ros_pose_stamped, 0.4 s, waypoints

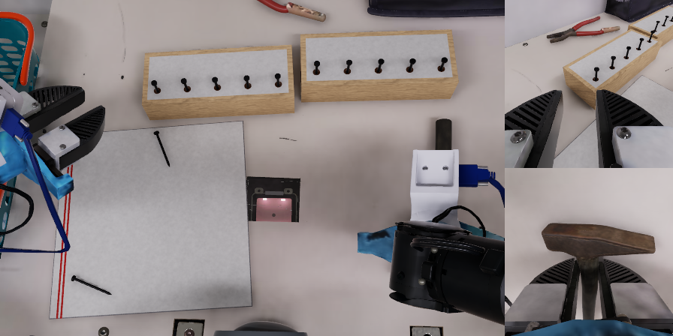R 186 -170 19, 34 -26 -90, 9 97 -24, 20. L 318 259 102, 70 -59 -39, -65 -76 0, 29. Camera 1 -1 708, 37 8 -93, 4 -100 -7
right_pose: {position: {x: 0.1864, y: -0.1700, z: 0.0188}, orientation: {x: 0.024, y: 0.976, z: -0.128, w: 0.177}}
right_gripper: {position: 0.0199}
left_pose: {position: {x: 0.3185, y: 0.2588, z: 0.1020}, orientation: {x: 0.783, y: -0.288, z: 0.517, w: 0.190}}
left_gripper: {position: 0.0291}

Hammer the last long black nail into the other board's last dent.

right_pose: {position: {x: 0.1834, y: -0.1777, z: 0.0180}, orientation: {x: 0.029, y: 0.974, z: -0.148, w: 0.171}}
right_gripper: {position: 0.0000}
left_pose: {position: {x: 0.3185, y: 0.2588, z: 0.1021}, orientation: {x: 0.783, y: -0.287, z: 0.517, w: 0.190}}
left_gripper: {position: 0.0297}
